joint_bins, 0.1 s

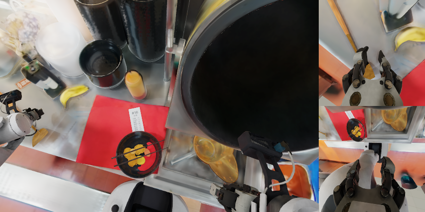R joints -69 65 118 -120 91 35 70, 243 -139 444, 9 21 -97, -1 -98 -21, 62. L joints -44 20 58 -104 1 41 -32, 327 618 84, 39 39 -83, 66 -75 -4, 28. Camera 256 17 872, 30 9 -95, 27 -96 0

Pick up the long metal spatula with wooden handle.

128 128 128 128 128 128 128 131 114 125 143 143 111 133 144 63
